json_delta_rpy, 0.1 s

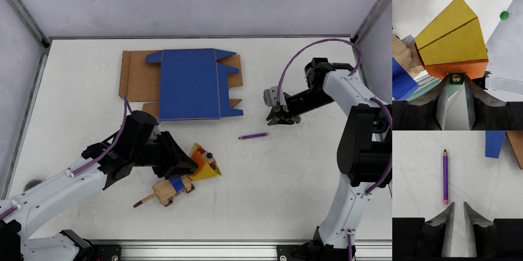R 383 -216 60, -7 76 -65, 98 15 8, 13. L 216 21 132, 23 -71 -67, 38 -57 73, 21. Camera -25 -3 869, 42 1 -91, 0 -100 -1

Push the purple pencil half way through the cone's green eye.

{"right": {"grip": 0.14}, "left": {"rotation": {"roll": 0.1, "pitch": -0.1, "yaw": -0.1}, "grip": 0.16}}
